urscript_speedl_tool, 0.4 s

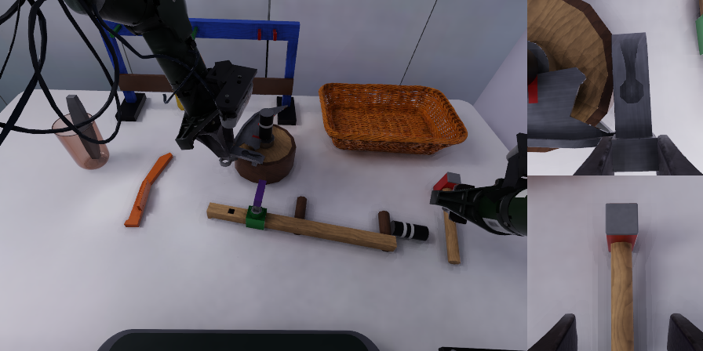R 338 367 261, 15 79 59, 97 -1 -25, 49. L -57 342 365, 33 94 -9, -26 -1 -97, 24. Camera 439, 2 76 65, 100 -3 0

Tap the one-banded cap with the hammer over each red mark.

speedl(in_tool([-0.001, 0.001, 0.000, 0.00, 0.00, 0.00]), a=5) # right
rq_move(127) # right
speedl(in_tool([0.000, 0.000, 0.000, 0.00, 0.00, 0.00]), a=5) # left
rq_move(255) # left
